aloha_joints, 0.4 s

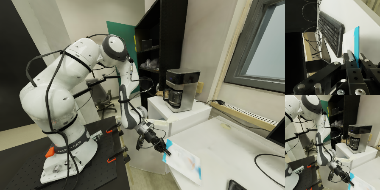R joints 34 52 -25 -136 -100 127 99, 434 -185 140, 38 -87 -30, -11 28 -95, 6. Camera 224 -382 642, 34 84 -42, 91 -40 -7
[0.601, 0.901, -0.439, -2.370, -1.743, 2.212, 1.728, 0.07]

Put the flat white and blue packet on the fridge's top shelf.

[0.671, 0.769, -0.484, -2.483, -1.775, 2.152, 1.699, 0.00]
